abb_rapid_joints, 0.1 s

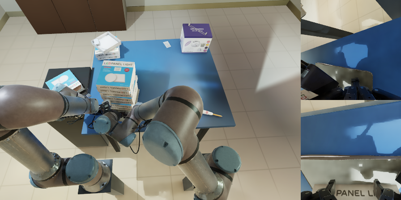R joints 146 -57 113 -165 -125 60, 358 194 30, 63 -10 -77, 16 99 0, 71. L joints 91 -79 139 -140 -129 15, 345 278 28, -11 -63 -77, 12 76 -64, 0. Camera -161 21 974, 53 -2 -85, -6 -100 -1
T_ROB_R: MoveAbsJ [146.3,-57.2,113.4,-165.2,-125.0,59.9], vmax, fine, tool0;
T_ROB_R: g_MoveTo 70.7;
T_ROB_L: MoveAbsJ [91.3,-78.5,138.6,-140.4,-128.8,14.8], vmax, fine, tool0;
T_ROB_L: g_MoveTo 0.1;

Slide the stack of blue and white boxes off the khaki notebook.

T_ROB_R: MoveAbsJ [146.0,-57.1,113.4,-165.5,-124.9,59.5], vmax, fine, tool0;
T_ROB_R: g_MoveTo 70.8;
T_ROB_L: MoveAbsJ [91.2,-78.0,138.6,-141.0,-128.7,14.9], vmax, fine, tool0;
T_ROB_L: g_MoveTo 0.0;
